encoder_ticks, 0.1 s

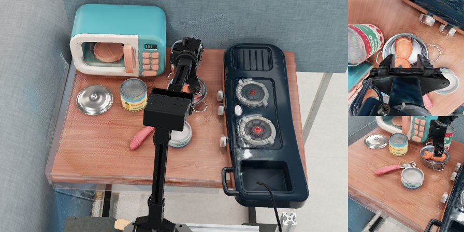R joints -5 29 -7 4 62 -128, 414 -30 61, 9 4 -100, -86 -51 -10, 43. Camera -374 -77 1102, 55 6 -83, 11 -99 0
1987,2378,1965,2095,2754,595,43

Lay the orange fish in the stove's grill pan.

1977,2385,1954,2102,2752,595,45
